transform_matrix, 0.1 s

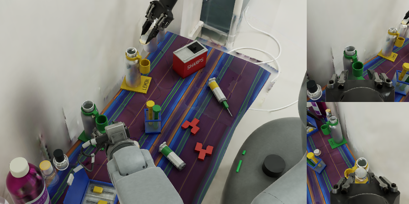R 606 -167 194, 30 53 -79, 87 -50 0, 29. L 563 158 143, 63 -54 -56, -64 -77 2, 49. Camera 141 676 1068, 29 -55 -78, -89 -46 0
right matrix: 0.397 0.866 0.303 0.606 0.689 -0.500 0.526 -0.167 0.607 0.000 -0.795 0.194; gripper: 0.029
left matrix: 0.440 -0.641 0.629 0.563 -0.342 -0.767 -0.542 0.158 0.830 0.024 -0.557 0.143; gripper: 0.049

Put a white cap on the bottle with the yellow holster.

right matrix: 0.398 0.865 0.306 0.608 0.687 -0.502 0.526 -0.165 0.609 0.000 -0.794 0.194; gripper: 0.000
left matrix: 0.441 -0.641 0.628 0.563 -0.343 -0.767 -0.542 0.158 0.829 0.024 -0.558 0.143; gripper: 0.050
